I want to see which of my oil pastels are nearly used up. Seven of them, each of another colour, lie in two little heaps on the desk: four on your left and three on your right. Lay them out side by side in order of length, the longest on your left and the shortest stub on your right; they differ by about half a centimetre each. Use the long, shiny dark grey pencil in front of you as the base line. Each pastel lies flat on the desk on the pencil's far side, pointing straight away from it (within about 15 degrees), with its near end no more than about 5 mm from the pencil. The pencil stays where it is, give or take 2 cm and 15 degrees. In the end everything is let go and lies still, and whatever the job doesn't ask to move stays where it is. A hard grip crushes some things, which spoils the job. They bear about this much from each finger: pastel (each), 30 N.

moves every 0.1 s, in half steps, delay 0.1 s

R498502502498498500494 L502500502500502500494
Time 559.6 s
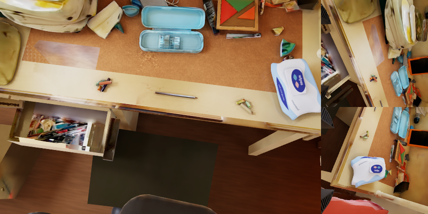C573 R617685269478558579596500527095e593688163 L375690298551557564580495440095e391692201

R496502502498494498494 L504502501498506502494
R493506505492484497488 L513504504497516504488e474468489
R491510509488478498488 L519508508495522505488e464454489
R486516516483466494488 L521516509489532509488
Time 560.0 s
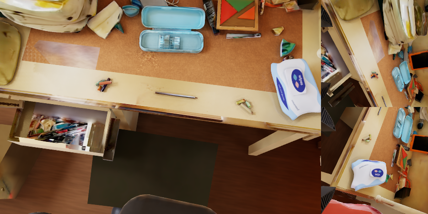C573 R615685270472562573593500536084e600683163 L378690299556560558574496433084e387687202

R482520518481458490488 L530518512489542511488
R479526521476448485488 L541520519490552513488
R475528525476440483488 L545524520488558516488e443422544
R471532528477434479488 L549524524490566519488e441408558
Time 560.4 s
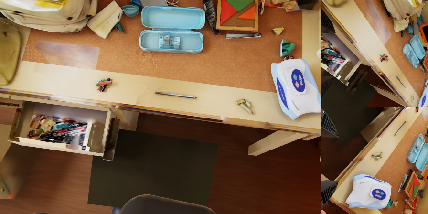C573 R610689275455575549573499569069e614669170 L386693303566569531545497411069e378676210

R472534530477430475488 L547532522491570521488
R470536532480426472488 L553532523493574521488
R472534534486424470488 L554530527497576523488
R472536532490426467488 L554528527501578524488e487382615
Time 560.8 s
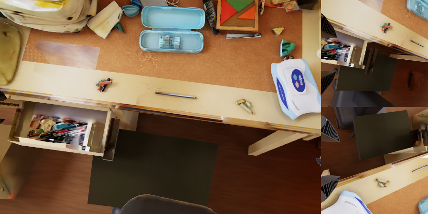C573 R604695281455587517532498595056e627655186 L396697307562579498500498400056e371660224

R472534534494426467488e526422604 L552528530503578524488e506366624
R472534534498424466488 L550534526505578524488
R472532536504424467488 L549538524507578521488
R472532536510424468488 L550534526511576519488e566424622
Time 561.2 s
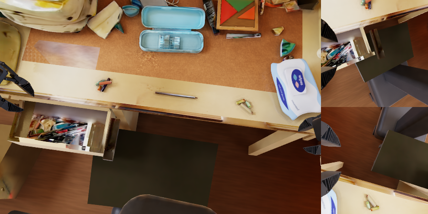C573 R598701289476597495476499597042e632640207 L407702314539588473444499417041e374638249

R472532536512424470488 L552532530514576516488e575444609
R470532536517424474488 L546528528518578516488
R471530538521424477488 L552528530519578510488
R468530536524424481492 L559524533519578506492
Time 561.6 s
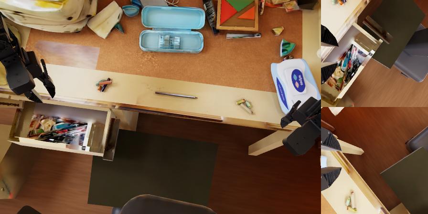C573 R591708298501600503422499563025e630633223 L419709321508596472405499468025e389628272

R466530537524424483500 L561524534521578503500
R468528536523426489500 L563522536520578497500
R467526539524426495500 L565522536517576494500
R470526536522430497500 L567522534515574492500
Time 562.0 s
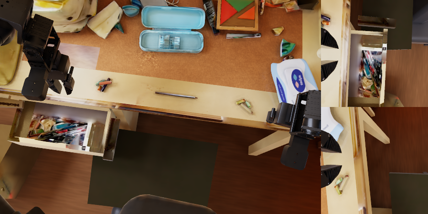C573 R585713305503598521402499517021e628630231 L429713328495599484402498518021e400630283

R468524532518430500500 L569522531515574488500
R470522532514436502500 L568520529510572487500
R474522530510440503500 L565516534511580491500e524478511
R477520525506446501500 L570512539509588491500e521474509
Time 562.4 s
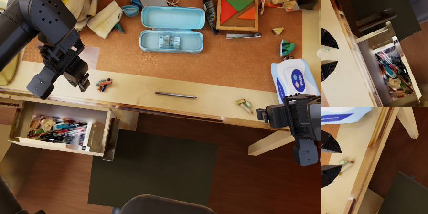C573 R578719313488594533406500467021e626630235 L439719333496600494418500557021e406634287

R479518523504452501500 L574512543509592491500e521464505
R482514520502460502500 L571510537507592493500e525458505
R484512516500468500500 L566510526501588496500e525458505
R487510512500476500500 L548512512498570500500e525468505
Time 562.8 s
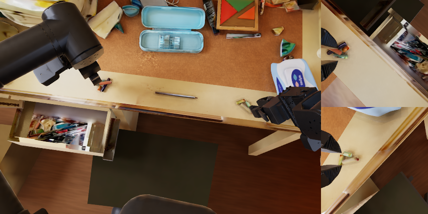C573 R574722317476593529422500437021e624630240 L450721341501600501451500587021e410629289

R491510509500480500500 L525512505499542504500
R497508506500488500500 L513508508500524502500
R498504502 L513506506500520500500
L506504503500512500500
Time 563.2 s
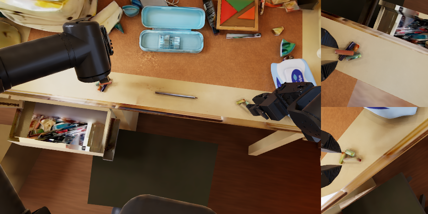C573 R573723319473593526430500428021e623630242 L456723343501600500482500598021e414625290

L504502499500506502500
hold
hold
hold
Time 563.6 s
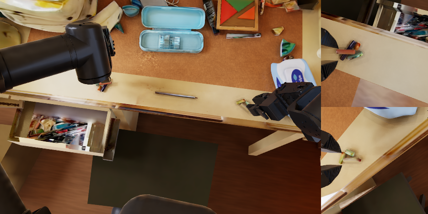C573 R573723319473593526430500428021e623630242 L457724343500600500484500599021e414625290

hold
L496508499
L491516495
L487530492
L487538492
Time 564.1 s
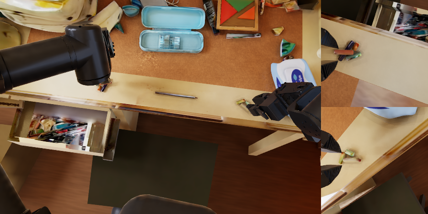C573 R573723319473593526430500428021e623630242 L456726342500600500485500599021e414626290

L491536493
L496530497
L498520500
L498514500
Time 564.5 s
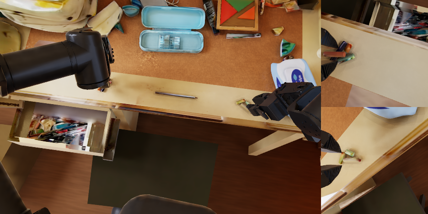C573 R573723319473593526430500428021e623630242 L455732341500600500485500599021e413629290

L498506502
hold
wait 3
L500502500500498500494
L500502500500498500494
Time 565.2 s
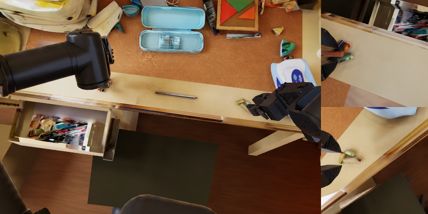C573 R573723319473593526430500428021e623630242 L454733341500600500484500599020e413630290

L500500500500500500490
L502498502500500498491
L502498500500500498494
hold
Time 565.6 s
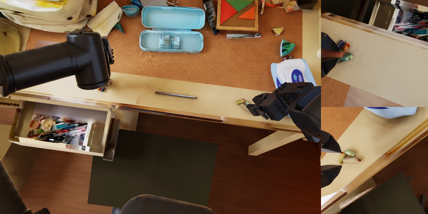C573 R573723319473593526430500428021e623630242 L455733341500600500484500599009e413630290

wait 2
L500492500
L500486500
L504474499500496500500
L508466499500494500500
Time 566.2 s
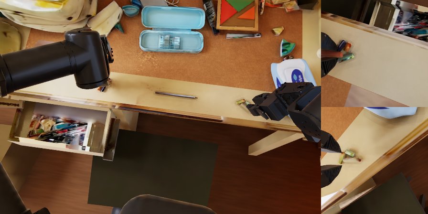C573 R573723319473593526430500428021e623630242 L454730341500600499483501598009e415629291

L550466500500470500500
L588472497500444500500
L627484498500428498500
L637496496500418498500e633536531
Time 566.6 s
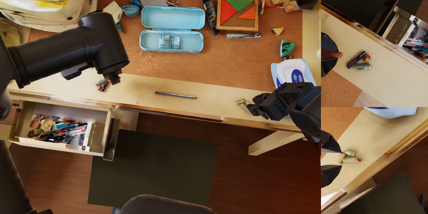C573 R573723319473593526430500428021e623630242 L466725341499600501456499590009e422630293

L652512488496408497500e636520519
L661514497498392502500e626518510
L672518502501380504500e612528506
L676522507499370508500e597536502
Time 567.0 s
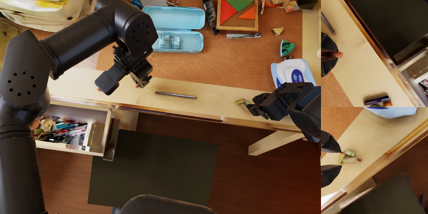C573 R573723319473593526430500428021e623630242 L491727338505600501423504563009e440636297

L640520504495382511500e577538500
L598520497490402513500e558538498
L545518490490440513500e536526497
L509514491497484504500
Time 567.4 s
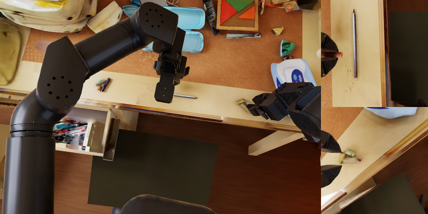C573 R573723319473593526430500428021e623630242 L511729339501600500401501514009e449640297

L494504501
L496502501
hold
hold
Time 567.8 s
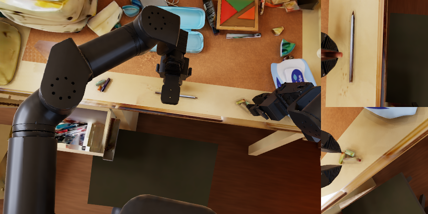C573 R573723319473593526430500428021e623630242 L510730339501600500401501513009e449641297

R500510498500498500494 L494510501
R501520494500498500494 L492516503
R503534490 L490522501
R505540491 L490526499
R505540491 L493522495
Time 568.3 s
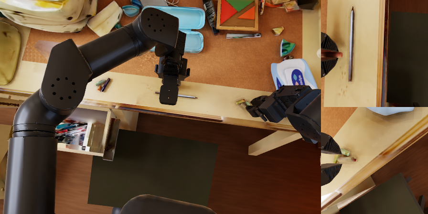C573 R573728318472593526431500427016e623632242 L509733339501600501401501513009e449642297

R504534498 L495516493e492524499
R502522500 L497510494e490522499
R502512500 L503506492
R502506502 L503500496
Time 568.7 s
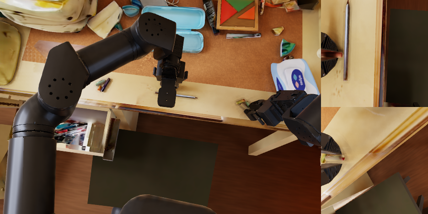C573 R573734317472593526431499428016e623634243 L508736339501600501401501513009e447645297

R500502500
hold
hold
hold
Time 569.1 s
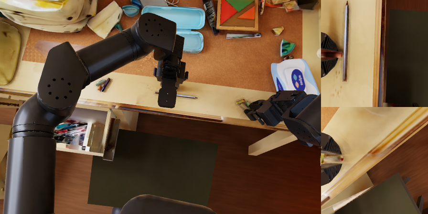C573 R573734318473593526431500428016e623634243 L508735338501600500401501513009e447646297

R500500500500498500494 L500502500498498500506
R500500500500498500494 L500502500498498500506
R500500500500500500494 L502500498500500500505
hold
hold
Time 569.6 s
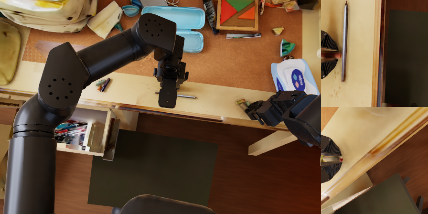C573 R573735317473593526431500427009e623634243 L508736338501600500401501513014e447646297

L497498504
hold
R500492500 L498492500
R500486500 L500486500
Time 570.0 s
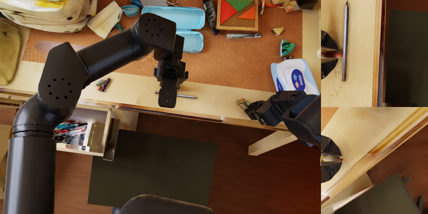C573 R573734318473593526431500427009e623633243 L508735338500600500401500512015e447645297

R496474501 L498472500
R494464501 L494460501500502500500
R465464513500514500500 L457460510500510500500
R440472520500524500500 L425466514500516500500
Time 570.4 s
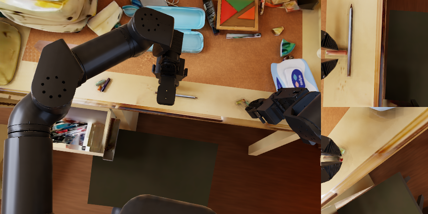C573 R571729318473593526429500429009e622632244 L506730339500600500401500514015e444643297

R407482528500532500500 L392480522500518500500e437494498
R392494534500542500500 L382490521500522500500e439500496
R374500537500542500500 L380500522500520498500
R376502536500544500500 L380500522500522500500
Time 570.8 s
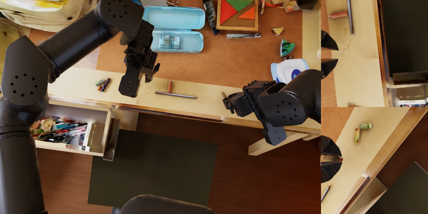C573 R548725325483593533411500455009e611632258 L481726343500600500405500531015e432641296

R374504537500546500500 L388500521500520500500
R374506537500546500500 L400500519500518498500
R373508535500544500500 L435502509498512498500
R379510534498544500500 L464500503498506498500e492484497
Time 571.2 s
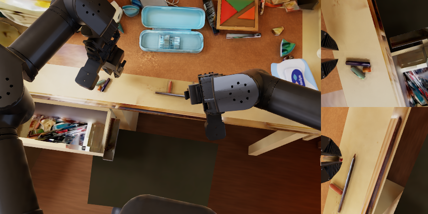C573 R525726332494593537401501483009e595636272 L461726347499600501410499543015e426640295

R395514528498538502500 L488502500e498478498
R412516523500532502500 L488500504
R445514515500520500500
R467508508500510500500
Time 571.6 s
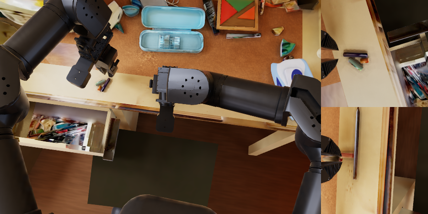C573 R505728337503593537400500509009e577642280 L458726347500600500411500545015e425638295

R491502507500508500500
R496502502 Le504488499
Le502488500
hold
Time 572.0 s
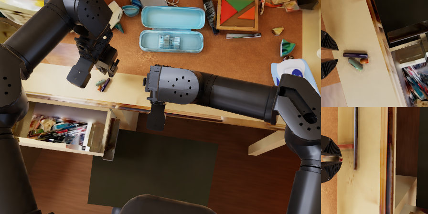C573 R502729338505593537401500513009e572643281 L458726348501600500411501545015e425637295

hold
hold
hold
hold
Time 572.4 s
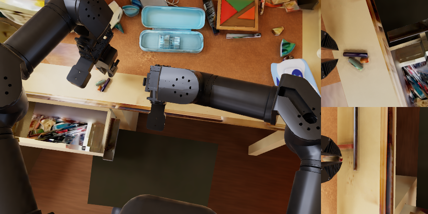C573 R502729338505593537401500513009e572643281 L458726347500600500411500545015e425636295

hold
hold
hold
R502506498 L500508498
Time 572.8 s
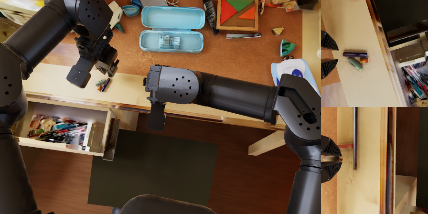C573 R502729338505593537401500513009e572643281 L458726347500600500411500545015e425636295

R503512496 L498516498
R505520495 L493528495
R505524495500498500500 L491536495
R505518493 L494534497e502502500
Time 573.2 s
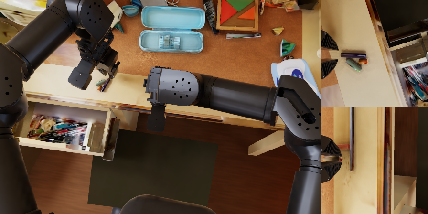C573 R502732338505593537401500513009e573645281 L458731347500600500411500545015e425638295

R503512494e508520497 L498530498e506498501
R501508494e508520497 L494516501
R499506492 L496510499
L498506498
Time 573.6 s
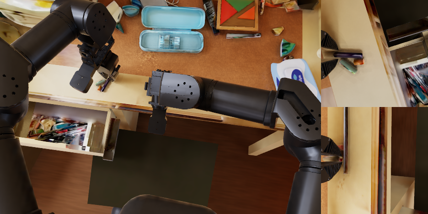C573 R503734336504593537401500513009e574647281 L458735347501600500411501545015e425638295

L498504498
L496502501
L496502501
L496502501
L496502501
L496502501
hold
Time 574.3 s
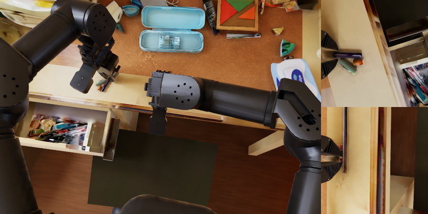C573 R503734336504593537401500513009e574648280 L457735347500600500411500545015e425638295

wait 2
R500500500500500500506 L500500500500500500495
R500500500500500500506 L500500500500500500495
R500500500500500500505 L500500500500500500494
hold
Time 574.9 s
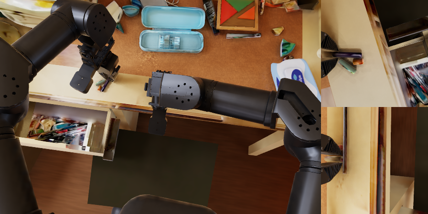C573 R503734336504593537401500513014e574648280 L457735347500600500411500545009e425638295

hold
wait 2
R500494500 L500494500
R500486500 L500486500
R502470500 L506472501
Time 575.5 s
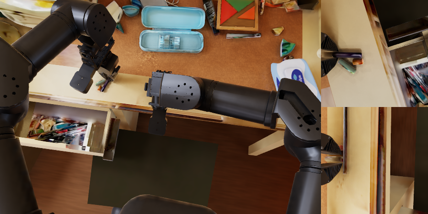C573 R503733336505593537401500513015e575647280 L457735347500600500411500545009e426638295

R506460499498502500500 L510462503
R542460497492518501500 L551464505502488500500
R576464492488534504500 L592470508502478500500
R609478488485548506500 L612490512500476500500e584498511
